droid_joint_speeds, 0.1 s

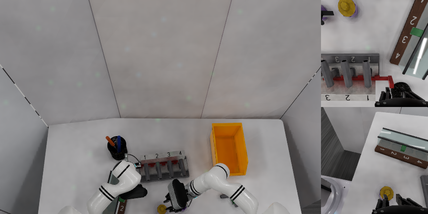R joints 46 110 -112 -69 -112 -77 116, 292 19 95, -11 49 -86, 97 23 0, 26. L joints -48 -104 110 77 150 84 -49, 456 171 116, 37 3 -93, -9 100 0, 22. Camera 56 58 1359, 48 -2 -88, -3 -100 0

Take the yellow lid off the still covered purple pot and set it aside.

[0.01, -0.02, -0.04, 0.00, 0.03, 0.02, 0.01, 0.57, 0.02, 0.00, 0.01, 0.05, 0.01, 0.01, -0.02, 0.63]
